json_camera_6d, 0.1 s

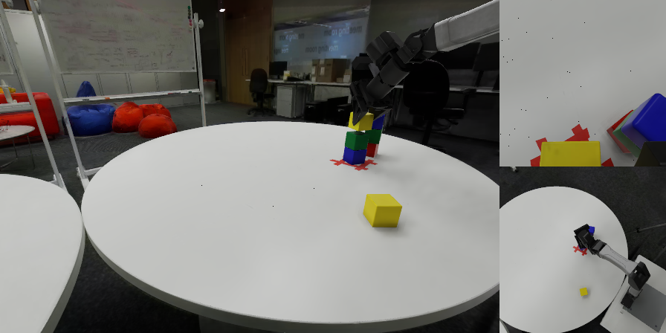R 350 -139 754, -18 39 90, 96 -11 24, 46. Camera 303, -1 -92 -39
{"arm": {"position": [0.350, -0.139, 0.754], "rotation": [-0.193, -0.914, 0.356, 0.964, -0.110, 0.242], "gripper": 0.046}}

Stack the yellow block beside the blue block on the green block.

{"arm": {"position": [0.348, -0.127, 0.759], "rotation": [-0.222, -0.898, 0.380, 0.957, -0.126, 0.260], "gripper": 0.035}}
